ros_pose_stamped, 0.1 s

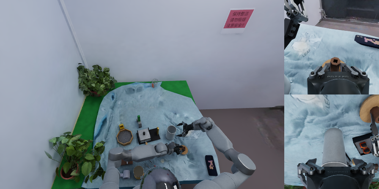R 550 -271 142, 19 67 -72, -97 26 -1, 102. L 416 -324 55, 21 -78 -58, -97 -26 0, 28. Camera -54 47 1345, 67 -1 -75, -5 -100 -2
right_pose: {position: {x: 0.5497, y: -0.2710, z: 0.1424}, orientation: {x: -0.566, y: 0.735, z: 0.223, w: 0.298}}
right_gripper: {position: 0.1018}
left_pose: {position: {x: 0.4155, y: -0.3239, z: 0.0555}, orientation: {x: 0.706, y: -0.542, z: 0.362, w: 0.278}}
left_gripper: {position: 0.0275}

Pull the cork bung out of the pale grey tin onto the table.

right_pose: {position: {x: 0.5508, y: -0.2673, z: 0.1462}, orientation: {x: -0.567, y: 0.733, z: 0.225, w: 0.302}}
right_gripper: {position: 0.1015}
left_pose: {position: {x: 0.4158, y: -0.3265, z: 0.0488}, orientation: {x: 0.705, y: -0.540, z: 0.364, w: 0.281}}
left_gripper: {position: 0.0000}
